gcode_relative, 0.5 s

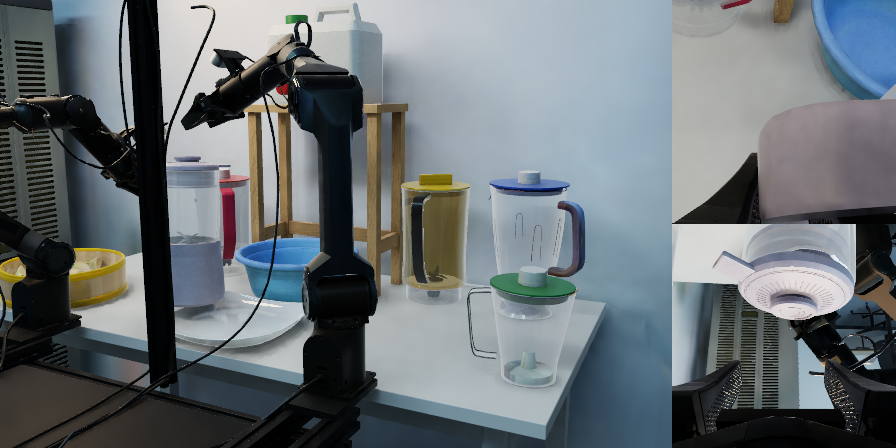R 215 108 376, -8 86 -51, -100 -9 0, 72. L 202 229 233, 64 -20 -74, -15 -98 13, 17. Camera -817 -725 421, 87 46 -18, 47 -88 -1

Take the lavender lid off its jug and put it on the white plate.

T1 G91 G1 X-0.4 Y0.2 Z-0.2 A0.0 B0.0 C0.0 S71.8
T2 G91 G1 X-0.2 Y0.5 Z-0.5 A0.0 B0.0 C-0.1 S0.0
